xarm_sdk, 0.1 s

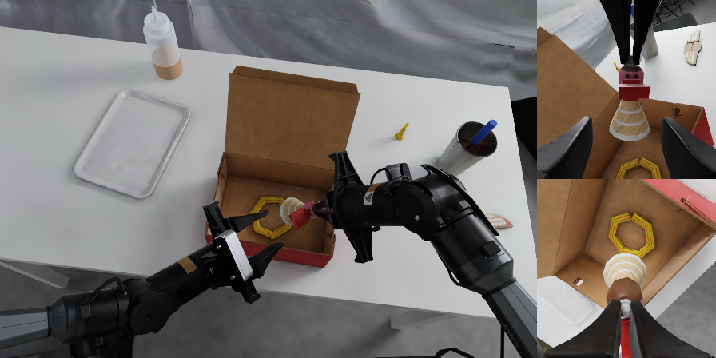R 243 -74 235, 22 41 -88, -84 -38 -39, 6. L 194 14 221, 67 -69 -27, -72 -52 -45, 51. Camera -2 14 851, 42 2 -91, 14 -99 5
right.set_servo_cartesian([242.7, -74.4, 235.0, -156.3, 15.3, -59.2])
right.set_gripper_position(55)
left.set_servo_cartesian([193.5, 13.9, 221.3, -121.4, -58.2, -108.6])
left.set_gripper_position(435)

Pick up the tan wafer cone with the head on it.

right.set_servo_cartesian([242.2, -67.5, 227.8, -157.3, 17.0, -61.4])
right.set_gripper_position(0)
left.set_servo_cartesian([192.7, 10.9, 223.1, -121.2, -58.4, -109.0])
left.set_gripper_position(442)
